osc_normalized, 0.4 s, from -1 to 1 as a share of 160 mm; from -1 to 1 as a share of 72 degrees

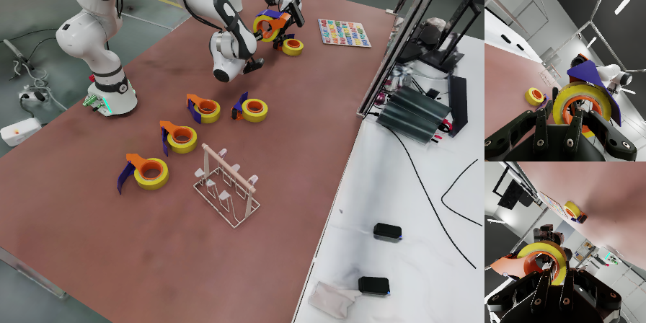R 406 2 225, 0 100 1, -76 0 -65, 28. L 471 28 228, 4 -100 2, -63 -1 77, 51. Camera 851 -1134 873, -22 55 -80, 89 45 6

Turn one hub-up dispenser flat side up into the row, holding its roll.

[0.003, 0.000, 0.002, 0.005, -0.002, -0.002, 0.99, 0.002, 0.003, 0.000, -0.001, -0.004, -0.003, -0.36]
